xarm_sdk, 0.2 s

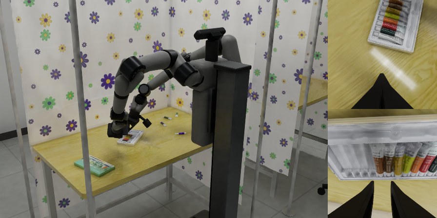R 425 188 48, 30 20 -93, -55 84 0, 21. L 306 319 84, 50 -40 -77, -63 -78 0, 0. Camera -1088 1146 823, 73 -59 -34, -63 -78 0
right.set_servo_cartesian([425.3, 188.3, 48.3, 179.7, 20.8, -146.9])
right.set_gripper_position(200)
left.set_servo_cartesian([306.2, 319.2, 83.7, -179.7, -40.0, -39.1])
left.set_gripper_position(0)

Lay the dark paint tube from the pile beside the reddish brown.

right.set_servo_cartesian([414.5, 163.2, 71.7, 180.6, 20.1, -158.5])
right.set_gripper_position(284)
left.set_servo_cartesian([306.3, 319.3, 83.8, -179.7, -39.9, -39.1])
